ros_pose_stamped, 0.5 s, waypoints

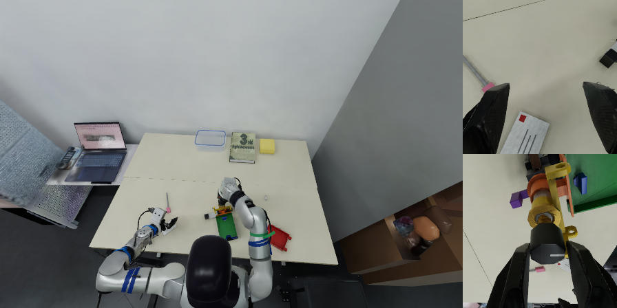R 336 11 168, 3 25 -97, -100 3 -2, 27. L 281 255 115, 74 -36 -57, -44 -90 0, 59. Camera -48 -63 1021, 62 3 -79, 2 -100 -2
right_pose: {position: {x: 0.3362, y: 0.0106, z: 0.1682}, orientation: {x: -0.693, y: 0.709, z: 0.081, w: 0.099}}
right_gripper: {position: 0.0266}
left_pose: {position: {x: 0.2806, y: 0.2555, z: 0.1151}, orientation: {x: 0.864, y: -0.198, z: 0.452, w: 0.104}}
left_gripper: {position: 0.0591}

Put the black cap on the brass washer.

right_pose: {position: {x: 0.3368, y: 0.0098, z: 0.1582}, orientation: {x: -0.693, y: 0.710, z: 0.081, w: 0.100}}
right_gripper: {position: 0.0000}
left_pose: {position: {x: 0.2805, y: 0.2553, z: 0.1152}, orientation: {x: 0.864, y: -0.198, z: 0.452, w: 0.104}}
left_gripper: {position: 0.0598}
